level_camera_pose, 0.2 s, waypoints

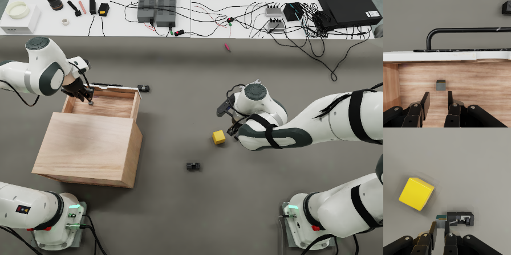R 212 967 396, 1 100 3, 69 -3 73, 16. L -467 898 516, 1 100 0, 100 -1 -8, 30. Camera 1074, 1 92 39, 100 -1 0
R553742349501600503569497573016 L383724379501600500600499492030

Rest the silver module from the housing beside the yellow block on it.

R543740347500600500570499572000 L383725379501600500600499492031
